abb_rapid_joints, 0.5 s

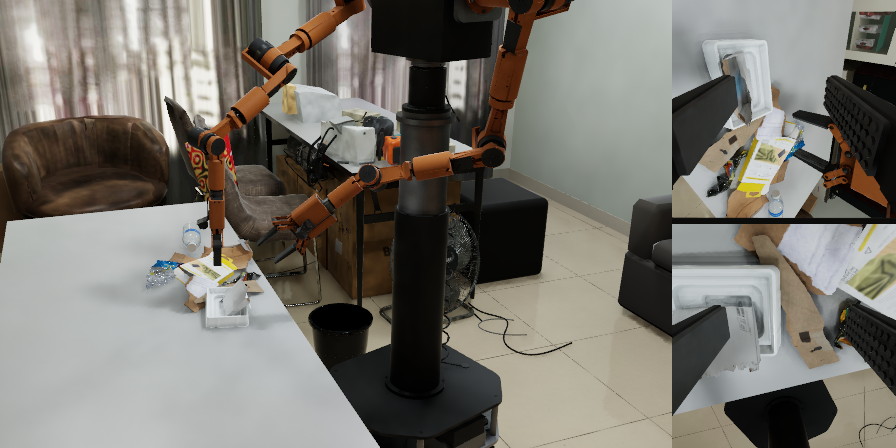R joints 158 -102 -131 11 32 62 36, 543 -224 141, -1 -12 -99, -45 -89 11, 72. L joints -82 -107 135 -68 47 28 -133, 485 -45 206, 66 -42 -62, 57 -24 78, 57. Torso joints 242. Base. Camera 1364 1448 910, -56 -76 -34, -81 59 0
T_ROB_R: MoveAbsJ [158.4,-102.2,-131.2,10.6,32.1,61.9,36.3], vmax, fine, tool0;
T_ROB_R: g_MoveTo 72.2;
T_ROB_L: MoveAbsJ [-82.1,-106.9,134.8,-68.3,47.2,27.9,-132.7], vmax, fine, tool0;
T_ROB_L: g_MoveTo 57.4;
Set_torso [241.9];
Set_base [0.0,0.0,0.0];

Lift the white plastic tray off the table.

T_ROB_R: MoveAbsJ [158.9,-102.6,-131.1,11.0,32.2,62.4,36.6], vmax, fine, tool0;
T_ROB_L: MoveAbsJ [-83.3,-105.9,138.2,-67.3,49.4,29.2,-139.5], vmax, fine, tool0;
T_ROB_L: g_MoveTo 56.5;
Set_torso [231.7];
Set_base [0.0,0.1,0.0];
